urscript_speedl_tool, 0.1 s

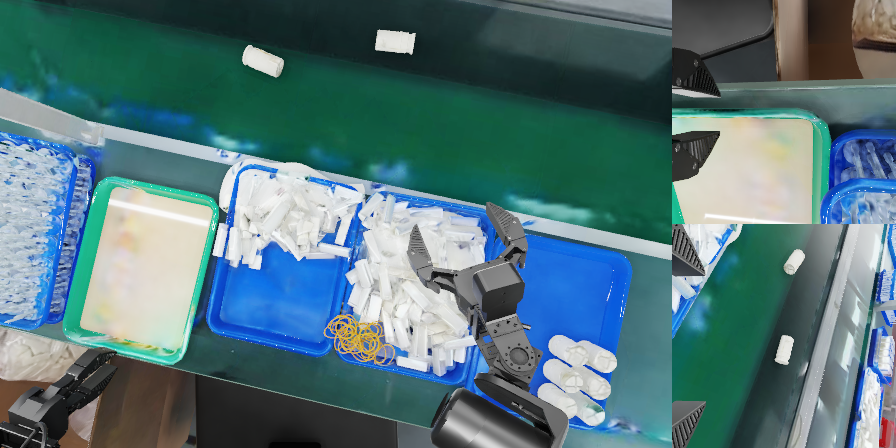R 128 709 27, -24 60 76, 95 1 30, 108. L -481 810 -249, 19 92 34, 20 -38 90, 33. Camera 871, -7 100 1, 100 7 0

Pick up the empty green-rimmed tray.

speedl(in_tool([0.000, 0.000, 0.000, 0.00, 0.00, 0.00]), a=5) # right
rq_move(0) # right
speedl(in_tool([0.002, -0.010, 0.089, 0.04, 0.03, 0.04]), a=5) # left
rq_move(204) # left
